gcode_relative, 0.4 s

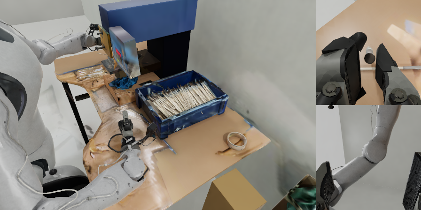R 373 -93 146, 25 94 24, -2 25 -97, 63. L 521 788 124, 63 66 -41, 72 -69 0, 7. Camera 212 -709 751, 35 67 -66, 88 -47 0

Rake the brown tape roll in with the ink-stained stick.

T1 G91 G1 X0.0 Y0.0 Z0.0 A0.0 B0.0 C0.0 S64.1
T2 G91 G1 X-12.4 Y-12.8 Z-10.1 A0.1 B0.0 C-0.1 S0.0
